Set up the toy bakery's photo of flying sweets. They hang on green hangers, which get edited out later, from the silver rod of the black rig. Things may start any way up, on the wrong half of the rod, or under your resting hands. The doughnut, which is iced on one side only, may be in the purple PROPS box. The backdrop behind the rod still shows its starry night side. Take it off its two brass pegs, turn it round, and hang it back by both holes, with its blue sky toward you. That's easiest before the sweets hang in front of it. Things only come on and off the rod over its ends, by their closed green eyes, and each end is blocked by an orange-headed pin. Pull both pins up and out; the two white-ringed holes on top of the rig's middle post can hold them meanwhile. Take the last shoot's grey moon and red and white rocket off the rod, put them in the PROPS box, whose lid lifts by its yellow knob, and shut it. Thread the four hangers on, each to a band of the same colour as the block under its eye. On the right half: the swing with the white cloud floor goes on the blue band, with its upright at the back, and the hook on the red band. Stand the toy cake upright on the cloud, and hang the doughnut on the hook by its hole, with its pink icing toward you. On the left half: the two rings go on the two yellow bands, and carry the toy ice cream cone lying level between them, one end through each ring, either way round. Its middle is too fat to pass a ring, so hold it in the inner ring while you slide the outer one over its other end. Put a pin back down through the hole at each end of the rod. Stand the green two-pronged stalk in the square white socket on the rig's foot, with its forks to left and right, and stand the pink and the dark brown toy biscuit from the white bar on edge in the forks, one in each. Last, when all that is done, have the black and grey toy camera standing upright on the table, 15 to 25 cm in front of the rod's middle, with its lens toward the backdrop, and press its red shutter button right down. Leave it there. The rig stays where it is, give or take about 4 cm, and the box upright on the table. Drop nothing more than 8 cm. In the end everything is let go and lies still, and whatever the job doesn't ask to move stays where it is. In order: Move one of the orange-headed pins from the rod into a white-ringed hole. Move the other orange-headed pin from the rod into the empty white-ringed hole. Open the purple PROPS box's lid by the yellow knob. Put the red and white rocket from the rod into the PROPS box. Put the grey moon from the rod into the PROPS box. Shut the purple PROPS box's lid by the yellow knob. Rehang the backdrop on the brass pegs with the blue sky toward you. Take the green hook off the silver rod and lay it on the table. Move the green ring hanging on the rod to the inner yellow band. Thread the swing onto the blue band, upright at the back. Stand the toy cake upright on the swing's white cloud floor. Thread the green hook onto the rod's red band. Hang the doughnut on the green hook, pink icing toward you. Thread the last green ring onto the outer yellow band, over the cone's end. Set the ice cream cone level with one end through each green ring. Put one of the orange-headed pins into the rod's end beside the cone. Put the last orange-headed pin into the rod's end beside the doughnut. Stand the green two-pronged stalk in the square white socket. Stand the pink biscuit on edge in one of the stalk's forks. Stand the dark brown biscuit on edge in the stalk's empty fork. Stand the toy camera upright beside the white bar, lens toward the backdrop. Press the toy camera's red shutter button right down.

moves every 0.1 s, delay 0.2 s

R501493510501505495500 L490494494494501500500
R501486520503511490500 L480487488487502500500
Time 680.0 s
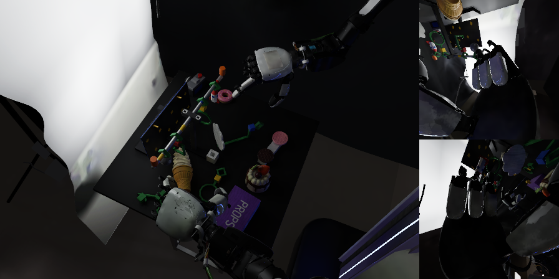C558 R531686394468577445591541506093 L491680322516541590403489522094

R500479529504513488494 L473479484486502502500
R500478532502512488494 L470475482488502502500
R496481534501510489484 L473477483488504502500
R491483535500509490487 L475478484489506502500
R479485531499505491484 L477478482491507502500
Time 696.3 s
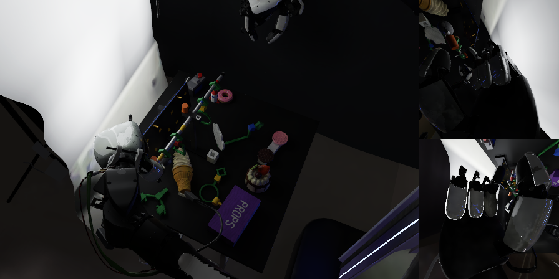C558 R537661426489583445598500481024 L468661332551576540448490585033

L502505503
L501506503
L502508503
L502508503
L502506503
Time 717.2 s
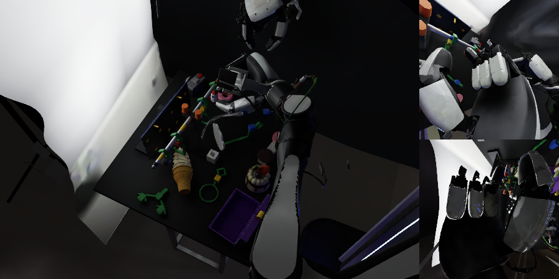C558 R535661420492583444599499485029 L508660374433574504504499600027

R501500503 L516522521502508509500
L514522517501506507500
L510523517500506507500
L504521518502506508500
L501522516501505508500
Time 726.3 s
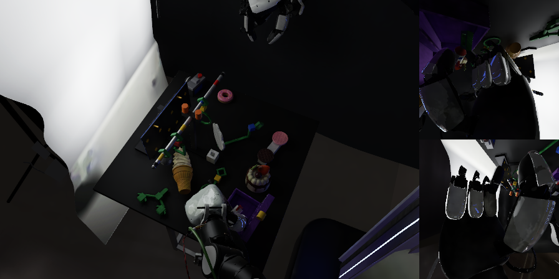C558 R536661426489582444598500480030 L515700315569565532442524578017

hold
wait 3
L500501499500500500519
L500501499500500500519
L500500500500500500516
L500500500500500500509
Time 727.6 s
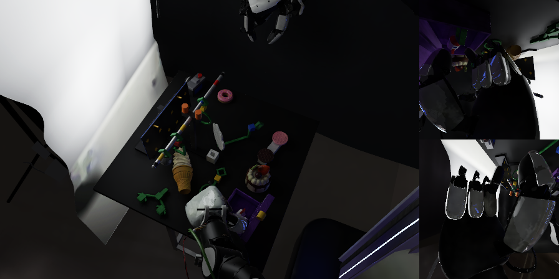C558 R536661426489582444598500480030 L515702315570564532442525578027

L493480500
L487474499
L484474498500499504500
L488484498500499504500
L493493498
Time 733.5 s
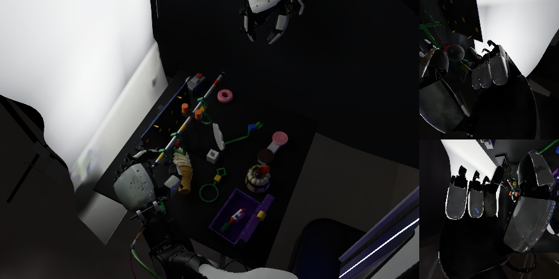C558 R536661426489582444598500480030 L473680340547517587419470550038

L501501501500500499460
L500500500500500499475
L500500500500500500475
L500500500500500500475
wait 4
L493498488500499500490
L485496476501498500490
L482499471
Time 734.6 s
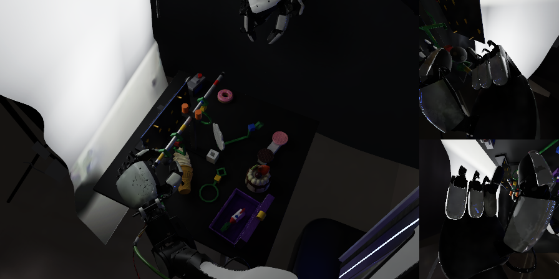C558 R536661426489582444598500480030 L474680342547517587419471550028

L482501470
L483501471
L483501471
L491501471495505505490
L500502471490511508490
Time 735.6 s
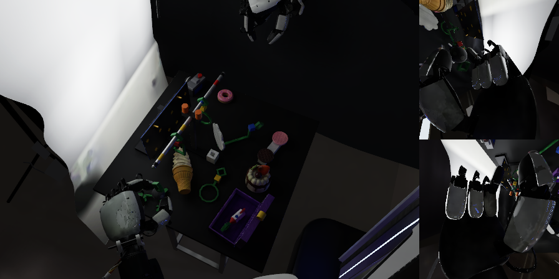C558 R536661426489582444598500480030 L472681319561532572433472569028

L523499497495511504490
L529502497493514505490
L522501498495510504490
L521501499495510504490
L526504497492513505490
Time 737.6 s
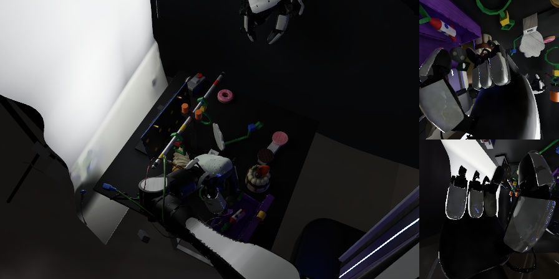C558 R536661426489582444598500480030 L513695320566563459536521591028

L501515502
L501514500
L501509499
L500508499
L500508499
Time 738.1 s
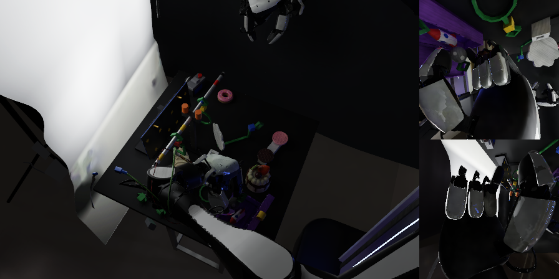C558 R536661426489582444598500480030 L515700321560563451543526587028

L500509499
L501509499
L501509500
L500507499
L500503499
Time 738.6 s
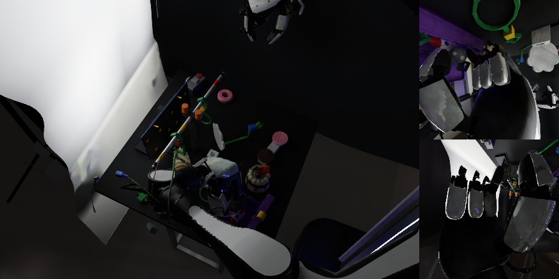C558 R536661426489582444598500480030 L515703321560563451543526587028

hold
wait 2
L500501499500499499518
L500501499500499499518
L500501499499500500515
L500500500500500500509
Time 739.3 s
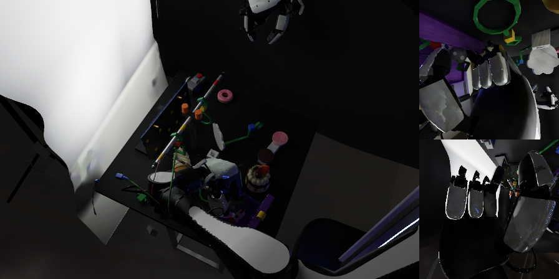C558 R536661426489582444598500480030 L515704321561563452542526587030

L500500501500500500507
L500500501500500500505
L500500501500500500505
hold
L499489501
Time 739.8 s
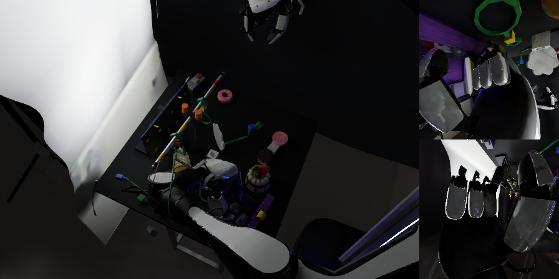C558 R536661426489582444598500480030 L515705321561562452542526587037

L497479502
L496473504
L497472504
L498483502
L498493500
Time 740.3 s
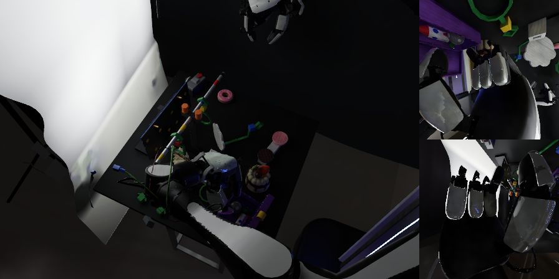C558 R536661426489582444598500480030 L514698323562562452542526587038

L499499498
hold
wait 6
L505486493506503502500
L511472486512506505500
L515463480515507505496
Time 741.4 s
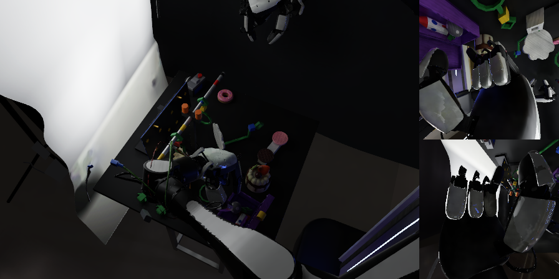C558 R536661426489582444598500480030 L514694323561563452543525587038

L516462476515506505500
L517463475515505506500
L518464476515505506500
L517478480511504504500
L514491485507502503500
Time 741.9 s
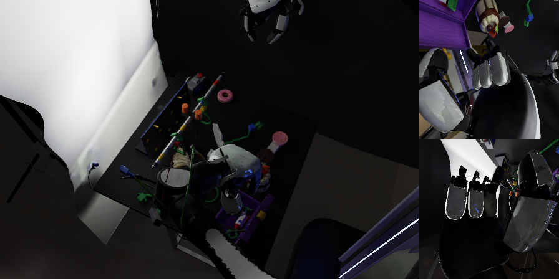C558 R536661426489582444598500480030 L520680316550578461551511585038

L510498489504501502500
L509499492503501501500
L507500493502501501500
L507500494502501501500
L507500495502501501500
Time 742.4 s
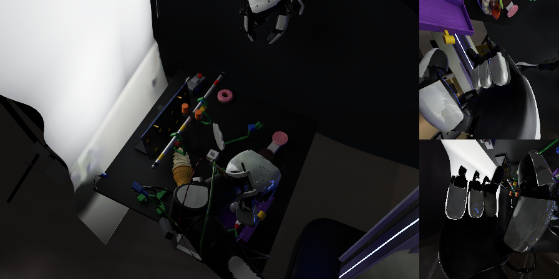C558 R536661426489582444598500480030 L526674309543585469556502583038

L507500495502500501500
L505500496502500501500
L503500497
hold
hold
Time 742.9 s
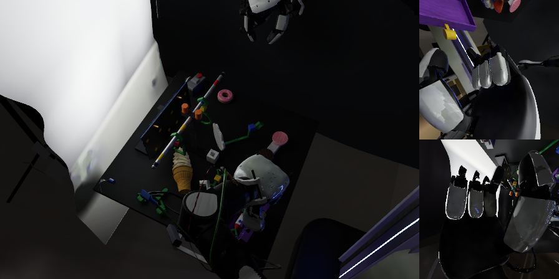C558 R536661426489582444598500480030 L530674307541587471557500582038

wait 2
L499507502
L498514503
L499511502
L500510502
L500510502
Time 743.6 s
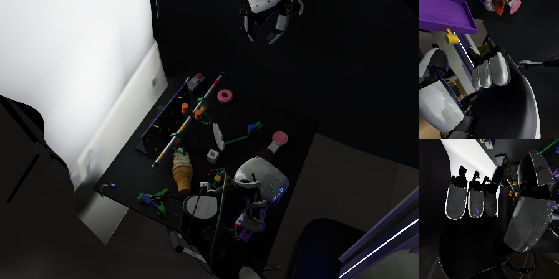C558 R536661426489582444598500480030 L530676307540587472557500582038

L499512501
L500507501
L500506501
L500507501
L500509500
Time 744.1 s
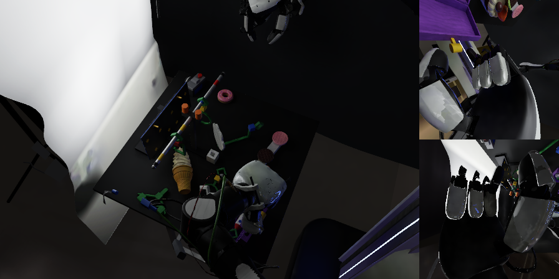C558 R536661426489582444598500480030 L529680307541587472557500582038

L500508501
L500507501
L500504501500500499463
L500502501499500499463
L499500501500500499478
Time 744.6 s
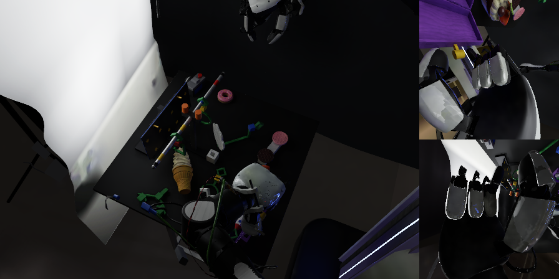C558 R536661426489582444598500480030 L529684307541587472557500582031

L499500501500500500488
L500500501500500500488
L500500501500500500488
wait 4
L489498508
L478496516501501501490
L471499521
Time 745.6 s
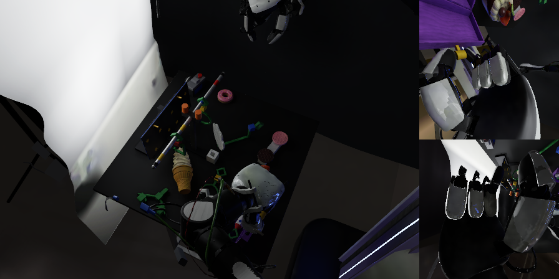C558 R536661426489582444598500480030 L529684308542586471557500582015

L471503522
L473508521
L474512520
L476517519
L478521518
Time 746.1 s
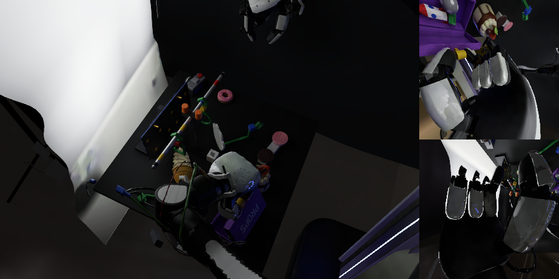C558 R536661426489582444598500480030 L517685316540587471558500582015

L483523514
L487522511
L491519509
L496512506
L498510504
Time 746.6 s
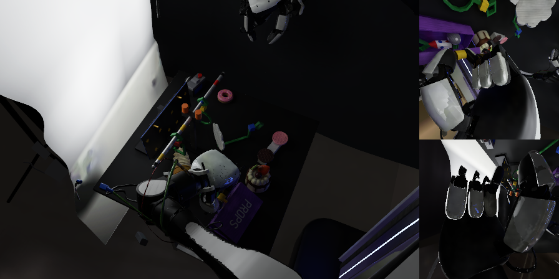C558 R536661426489582444598500480030 L507695322540587472558500582015

L498510503
L498510503
L499508502
L499508502
L499508502
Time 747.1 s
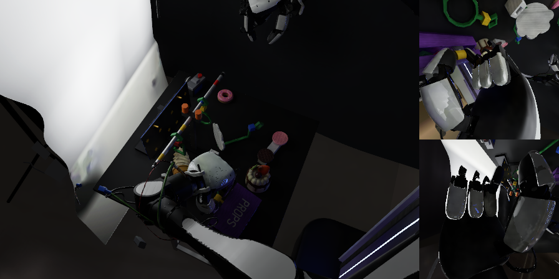C558 R536661426489582444598500480030 L506700324540587471558500582015

L500508502
L500506502
L500503501
hold
hold
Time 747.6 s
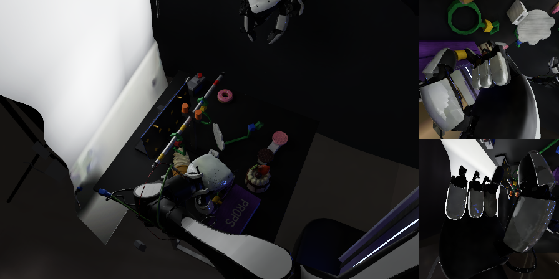C558 R536661426489582444598500480030 L505703324540587471558500582015

hold
L500500501500500499523
L500500501500500499523
L500500501500500499518
L500500499499500500511
L500500498499500500508
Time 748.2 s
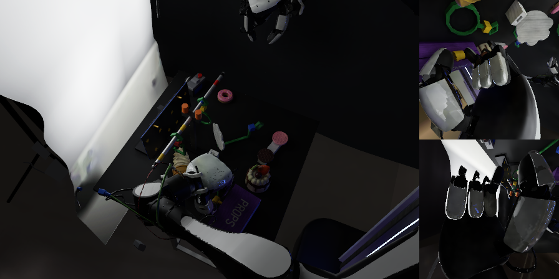C558 R536661426489582444598500480030 L505703325541587472557499582022

L500499498500500500506
L500499499500500500505
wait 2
L499487498
L498475497500499501500
L498468497502498499500
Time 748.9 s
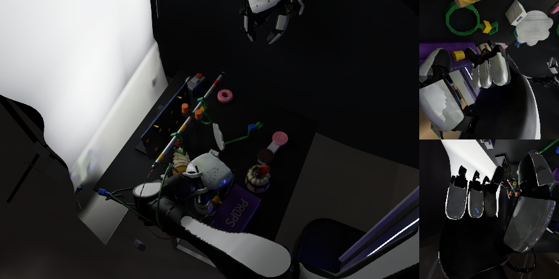C558 R536661426489582444598500480030 L505703325541586471557500582029

L499469496504496497500
L496477493505491493500
L493482492507487490500
L489484492507485490500
L486484492507485491500
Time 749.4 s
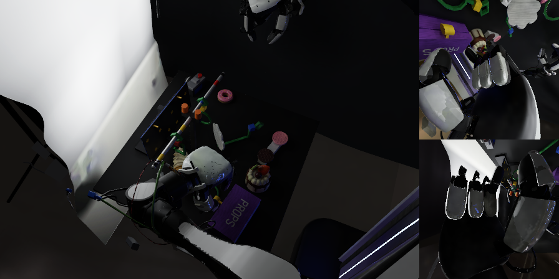C558 R536661426489582444598500480030 L505690324550584479550491586029

L484476500510485494500
L482471506511484496500
L479465514512484499500
L478461520512485501500
L476459528510485504500
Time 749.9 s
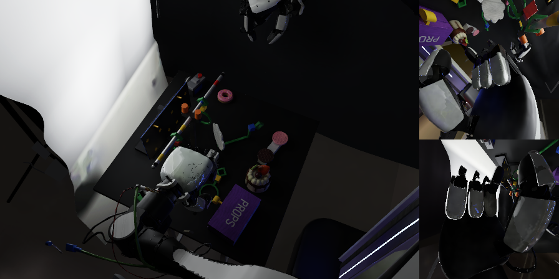C558 R536661426489582444598500480030 L498679325562578506525472593029

L475460532508485505500
L476468532506486505500
L478477529504488504500
L479482527502489503500
L487488519501494501500
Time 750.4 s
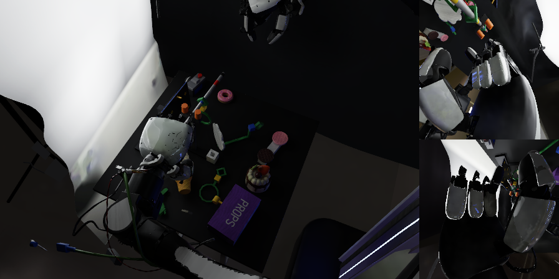C558 R536661426489582444598500480030 L487662338553579532504460592029

L486493522501494501496
L480497526500491501500
L475496531500488500500
L477500533500487500500
L479504535501487500500
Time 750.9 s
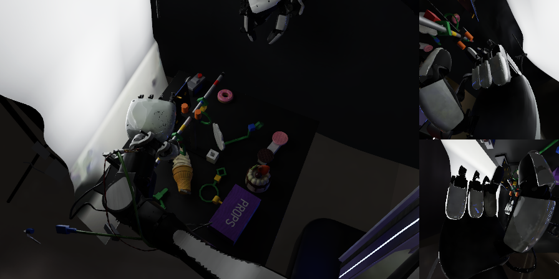C558 R536661426489582444598500480030 L478658348545580540491460591029

L482506535501488499500
L486508537500488500500
L489509539499488502500
L493508538499489501500
L496508539498489501500
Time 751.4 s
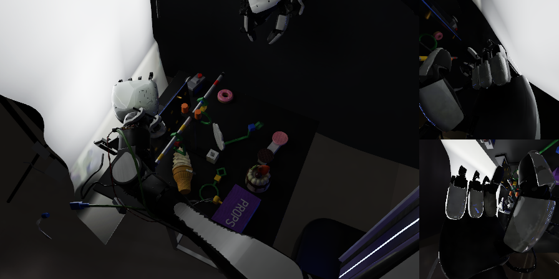C558 R536661426489582444598500480030 L467660363534580550471459586029

L495508541496488502500
L498506536496490502500
L498506538495489502495
L495508539494487502495
L498508532495490501500
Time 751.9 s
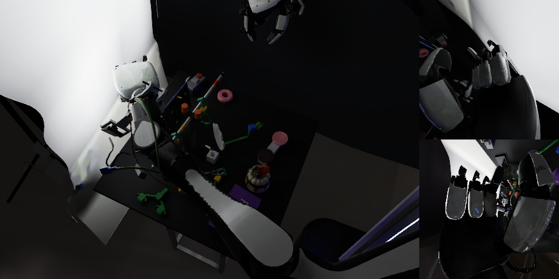C558 R536661426489582444598500480030 L462664378520584550455462581029

L502508535494490500500
L500509538492487500500
L501506529494491501500
L510502531494492500500
L510501530492488500500
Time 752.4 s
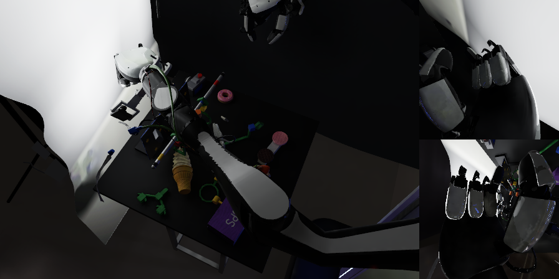C558 R536661426489582444598500480030 L459669392508590543439470573026

L517497530490485499500
L527493531488487499500
L535489525487489498500
L540487520487490497500
L539494510486491496500
